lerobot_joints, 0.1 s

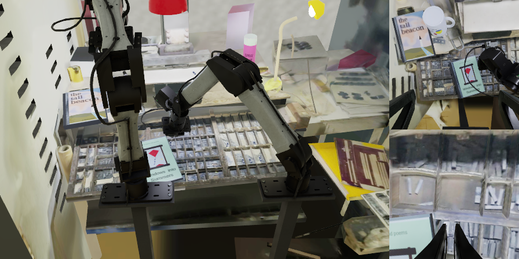R joints 48 138 87 -14 13 37, 372 130 -70, 43 16 -89, 16 -98 -10, 11. L joints 13 76 98 -84 6 12, 270 275 315, 48 0 -88, 0 -100 0, 98. Camera -675 101 756, 79 -4 -61, -5 -100 0
{"right_j1.pos": 48.0, "right_j2.pos": 138.1, "right_j3.pos": 86.8, "right_j4.pos": -14.1, "right_j5.pos": 12.6, "right_j6.pos": 37.3, "right_grip.pos": 12, "left_j1.pos": 13.2, "left_j2.pos": 75.6, "left_j3.pos": 98.0, "left_j4.pos": -84.2, "left_j5.pos": 6.1, "left_j6.pos": 11.8, "left_grip.pos": 100}

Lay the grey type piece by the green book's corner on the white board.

{"right_j1.pos": 48.2, "right_j2.pos": 137.3, "right_j3.pos": 85.8, "right_j4.pos": -13.2, "right_j5.pos": 12.6, "right_j6.pos": 37.9, "right_grip.pos": 13, "left_j1.pos": 13.2, "left_j2.pos": 75.6, "left_j3.pos": 98.0, "left_j4.pos": -84.2, "left_j5.pos": 6.1, "left_j6.pos": 11.8, "left_grip.pos": 100}
